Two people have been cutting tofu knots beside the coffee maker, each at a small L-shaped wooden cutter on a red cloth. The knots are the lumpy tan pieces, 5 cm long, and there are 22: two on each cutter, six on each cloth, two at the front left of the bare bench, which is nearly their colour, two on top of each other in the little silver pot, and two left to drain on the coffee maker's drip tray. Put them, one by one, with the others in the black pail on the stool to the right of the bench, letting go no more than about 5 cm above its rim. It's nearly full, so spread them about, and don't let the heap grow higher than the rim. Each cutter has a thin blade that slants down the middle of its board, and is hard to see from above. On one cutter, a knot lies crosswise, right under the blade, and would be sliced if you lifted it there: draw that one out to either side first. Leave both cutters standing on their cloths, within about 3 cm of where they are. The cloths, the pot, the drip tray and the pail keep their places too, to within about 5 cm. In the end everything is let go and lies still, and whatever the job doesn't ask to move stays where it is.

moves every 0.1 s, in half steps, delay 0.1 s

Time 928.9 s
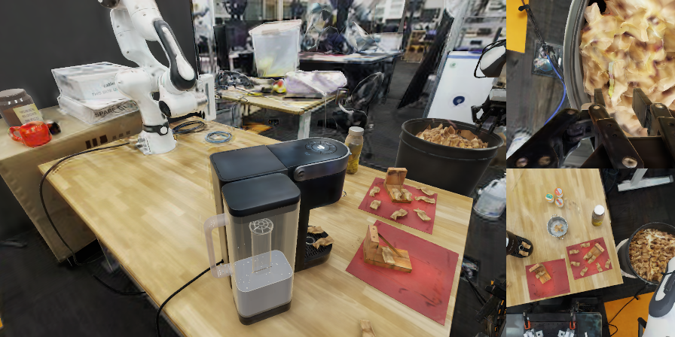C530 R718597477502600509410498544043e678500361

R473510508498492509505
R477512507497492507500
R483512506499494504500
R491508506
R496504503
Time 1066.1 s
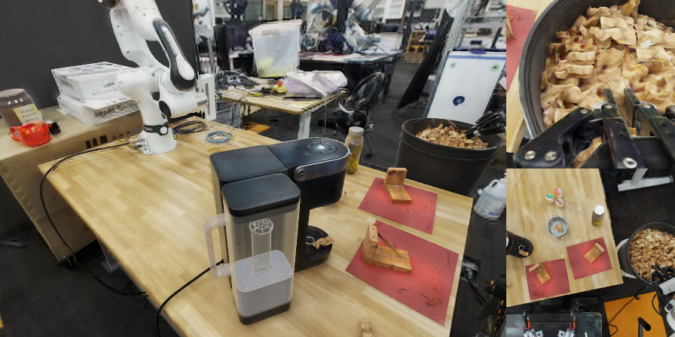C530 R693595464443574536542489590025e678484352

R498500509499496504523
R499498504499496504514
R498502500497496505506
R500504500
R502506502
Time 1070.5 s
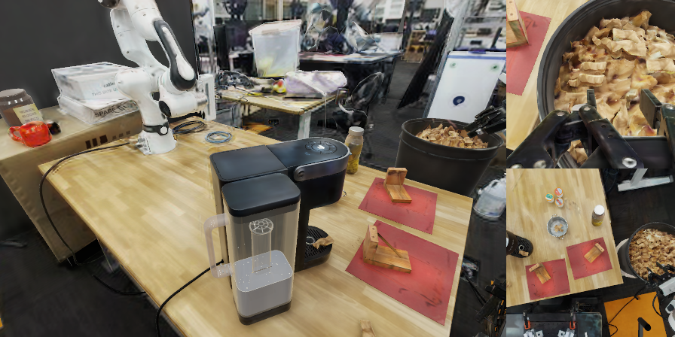C530 R685587459440574530536492593048e674479348

R347458400493478497500
R340478398493476495500
R343498399493474495500
R346510405494472493500
R351516410495470495500
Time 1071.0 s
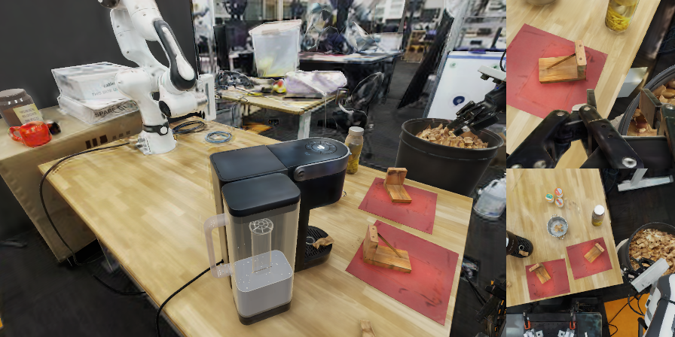C530 R654582441436575514518497598048e665467337

R352520414495468495500
R355522417496466499500
R355524421498466498500
R358528425498466502500
R358530425498464502500
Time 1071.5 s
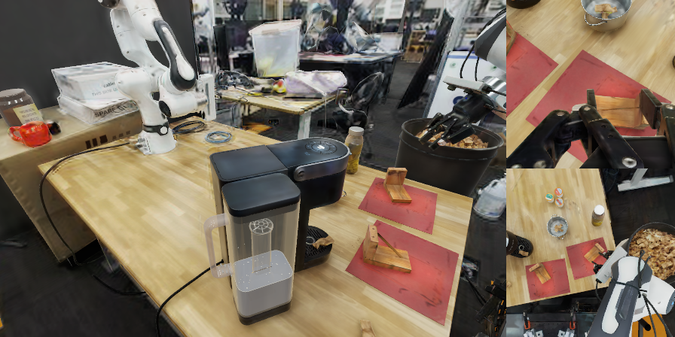C530 R624586422434575494496505600048e657464332

R359532427499462506500
R357536429502462508500
R355540429500464512500
R354546432501464514500
R352554434499468516500
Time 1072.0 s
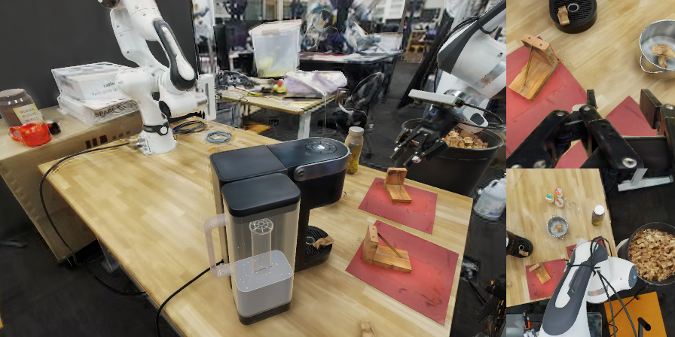C530 R596592404435572474472509596048e650465332

R351560438500470518500
R351568438500474520500
R351574440500476520500
R354586444500480520500
R356594445500482520500
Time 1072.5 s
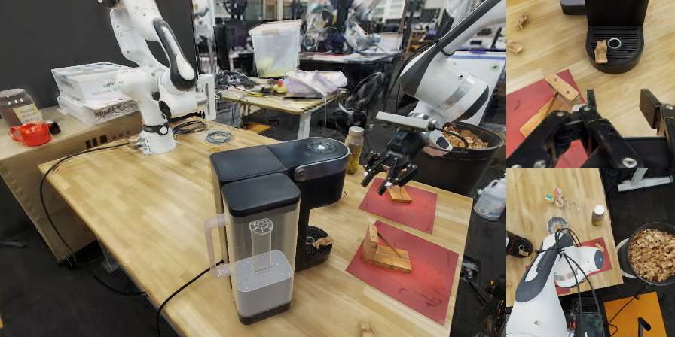C530 R569603382436564457452510587048e641471338

R371596457502486520500
R385594466504490518500e439580559
R407578486503496516500e449570549
R423564501505500513500
R445542519506502511500
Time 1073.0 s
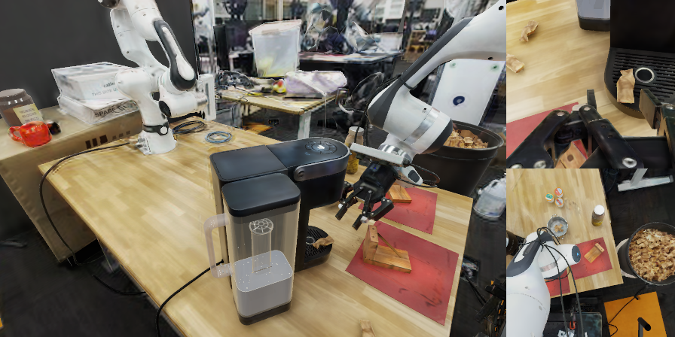C530 R554615370437559450444510583048e634478344

R462526532506504509500
R471514539506504509500
R473510540506506509500
R475510538506506509500
R477510535506506507500
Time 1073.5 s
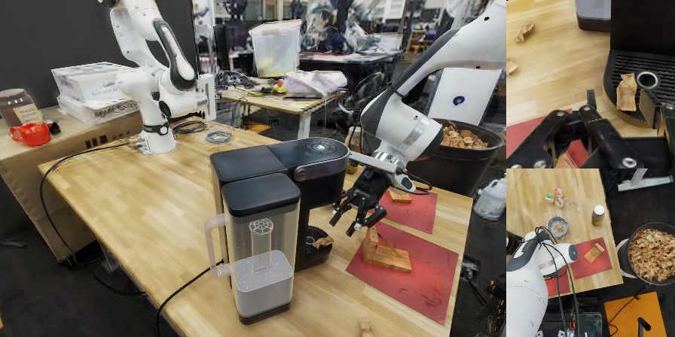C530 R552617370436559451444508583048e631481346

R481512528505504505500
R487510519
R492508510
R496502503
hold
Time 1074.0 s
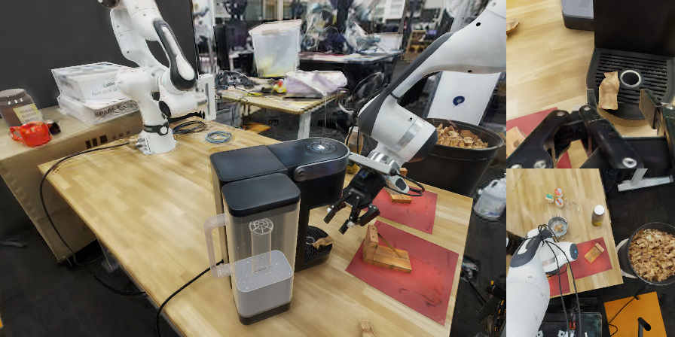C530 R549619374434558453445505584048e631483347

R500494498
R502494498
R502494498
R504496497
R504496497
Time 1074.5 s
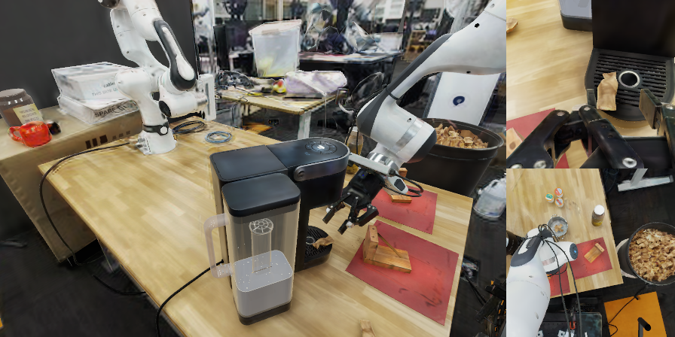C530 R549619374433558453446505584048e631483347

R504496497
R504496497
R504496497
R504496497
R504496497
R504496497
R504496497
R503498495
R503498495
R503500495
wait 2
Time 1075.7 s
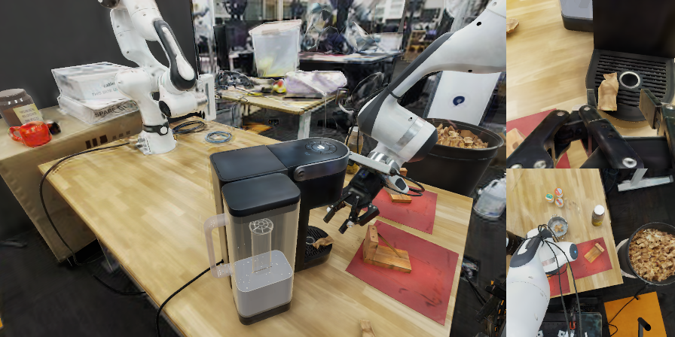C530 R549619374434558453445505584048e631483347

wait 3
R481518486498496500500
R463536469496494503500
R451548461496494503500
R447558462
R457552478
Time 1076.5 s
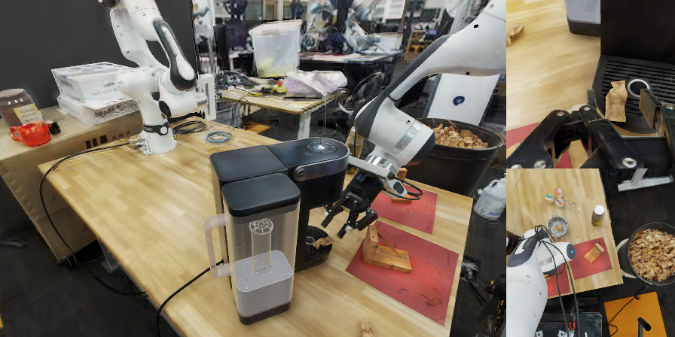C530 R546621368435558451443506582048e630484347

R466538495
R475526509
R481518516
R483516516
R484518513
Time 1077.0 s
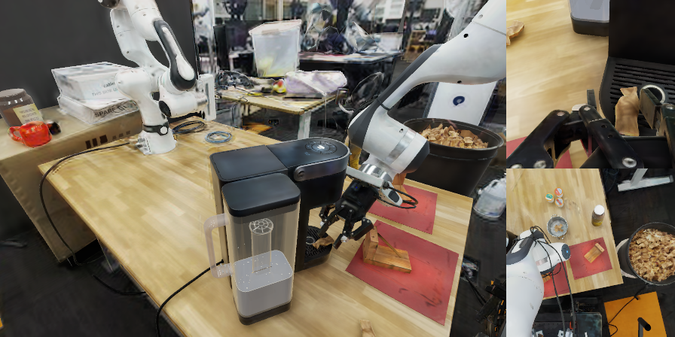C530 R543624366435558450443507582048e627487348

R488518511501500504460
R491516506500498502460
R495510503500498500460
R496504501500498500465
R500498500500500500474
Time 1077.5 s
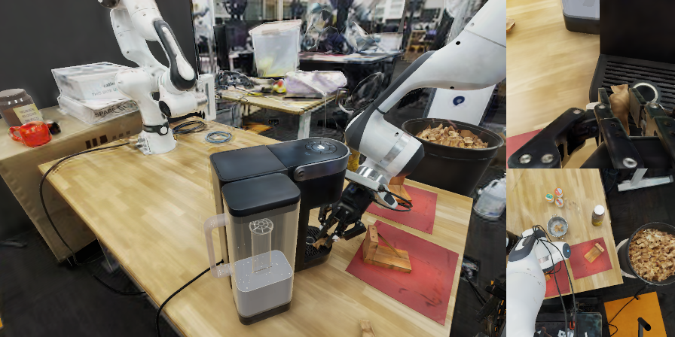C530 R541626368434557451443506582017e626489350

R502496498500500500483
R504494497500500500483
R504494497500500500483
R504494497
R504494497
R504494497
R504494497
R513472503
R523450512
R550422533502500498490
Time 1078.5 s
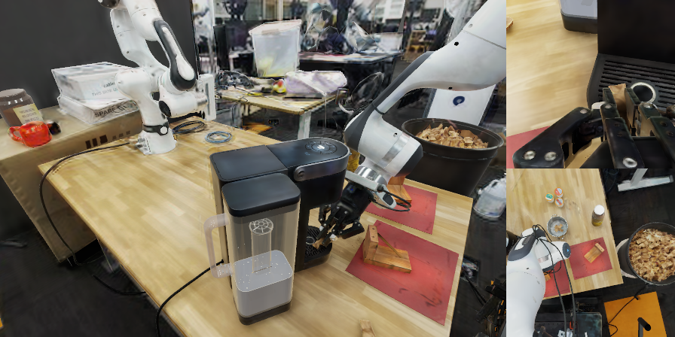C530 R541625369434557451443505582017e627488349

R575402548503502495490
R610400571506506491490
R638404586508508488490
R654416595511512485490
R658426596513514485490
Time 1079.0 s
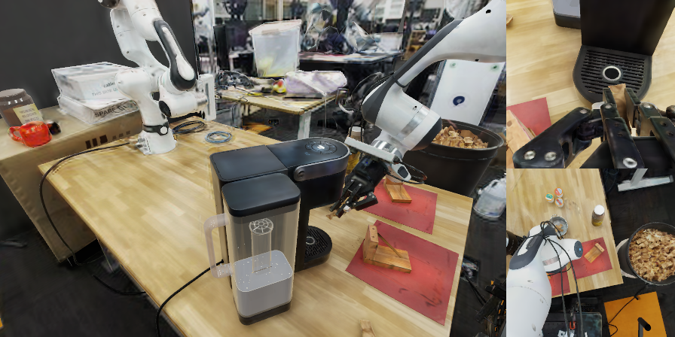C530 R558610386433562459447499585017e634478344

R656434595515516483490
R652440594515516483490
R648442595517518482490
R646444597519520482490
R647448601523522481490
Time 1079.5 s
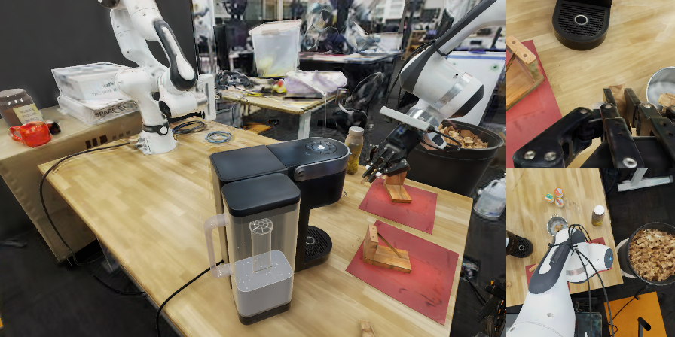C530 R585599408434571476457490590017e645470338

R650452604525524481490
R649458609527524480490
R649460613529524482490
R648462617531524483490
R649464623533524483490
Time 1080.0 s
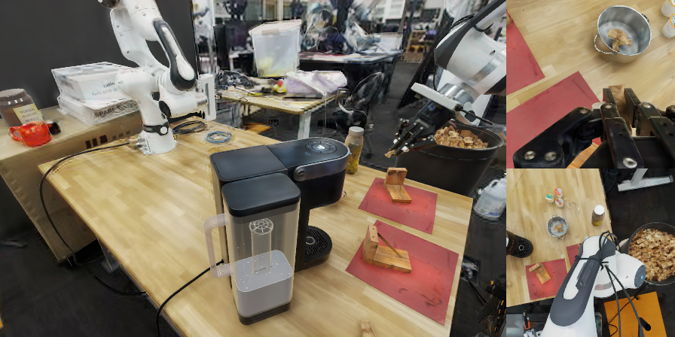C530 R612589430438578500471477593016e652466334

R648468627534524485490
R647470629534524489490
R644476634535526491490
R644482638533526493490
R647496644533524493490
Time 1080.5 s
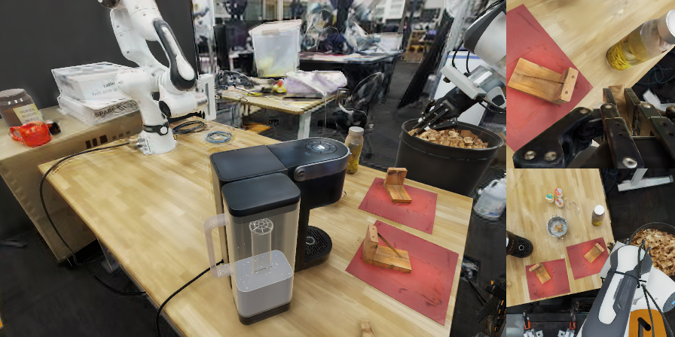C530 R639580451445579528485458589016e657466336

R648506647531524494490
R651518651532522496490
R651526653530522496490
R652534657528520496490
R653540659528518496490
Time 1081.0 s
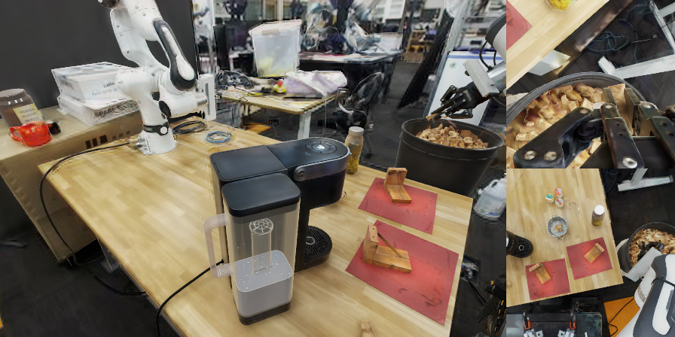C530 R666577474452572550497441581016e664474345

R653552659526516497490
R653560659524516499490
R638574646520512500490
R621584633516510501490
R587586605513506503490
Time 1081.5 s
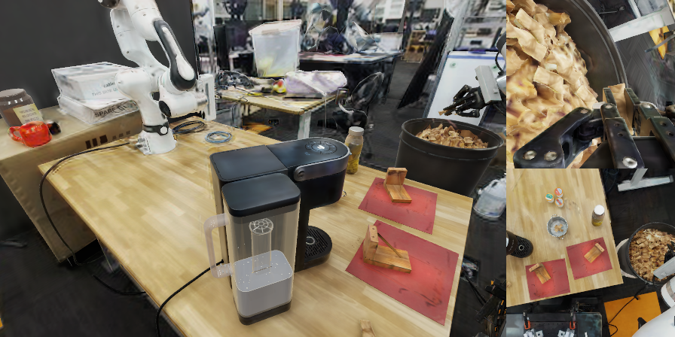C530 R692583497459565564503431572016e672491357

R561580581511504504490
R536560556507502505532
R522538538505502505532
R513520526505500505532
R509510516503502505522
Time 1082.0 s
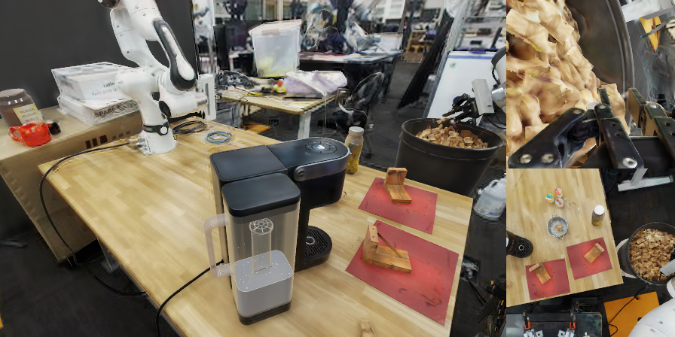C530 R699592505460563567503428570035e677506364

R510510510501502506513
R511514506501502506505
R511518504
R509516502
R504510501
